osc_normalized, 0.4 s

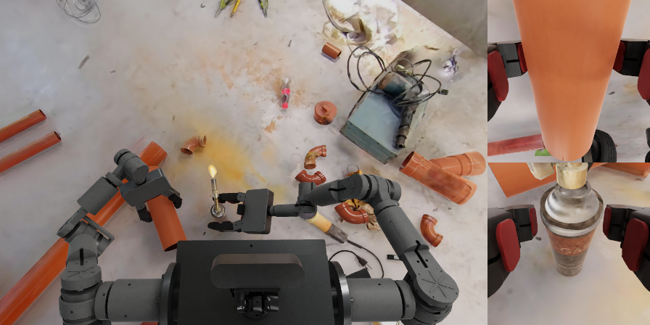R 346 157 128, 12 81 -57, 99 -14 1, 106. L 363 400 101, -16 -8 -98, 41 -91 0, 101. Camera 18 15 1502, 38 1 -92, 0 -100 -1

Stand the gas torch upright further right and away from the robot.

[0.006, -0.030, -0.072, 0.004, -0.001, 0.000, -0.24, 0.000, 0.000, 0.000, 0.000, 0.000, 0.000, -0.25]
